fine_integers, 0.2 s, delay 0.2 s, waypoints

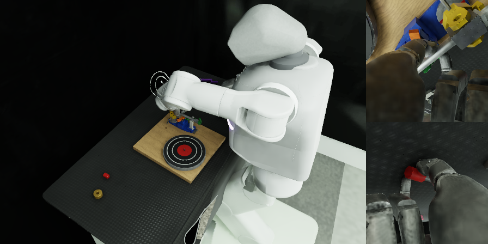R 343 -343 10, 11 16 -98, -96 29 -6, 20, tips -41 -83 194, -38 -108 194, -21 -77 97, -3 -80 91, 17 -87 79. L 446 -48 99, 23 -4 -97, -2 -100 4, 10, tips -40 91 190, -39 107 190, -20 80 101, 0 82 92, 19 85 84. Camera -75 837 1086, 35 -61 -71, -86 -51 1
34256,-34286,994,-17702,23641,884,1954,-4091,-8252,19434,-3773,-10811,19365,-2136,-7664,9703,-295,-8009,9125,1712,-8673,7929,44583,-4773,9906,30826,-231,3657,974,-3989,9103,19001,-3932,10705,19049,-2027,7967,10050,-1,8183,9154,1893,8548,8387

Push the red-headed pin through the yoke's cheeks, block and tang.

34289,-34275,1002,-17576,23742,891,0,-3938,-8556,19264,-3669,-10504,19227,-2139,-7667,9700,-293,-8006,9129,1711,-8673,7928,44492,-4762,9858,30827,-230,3654,0,-3988,9093,19008,-3929,10694,19043,-2028,7967,10050,1,8180,9159,1891,8550,8384
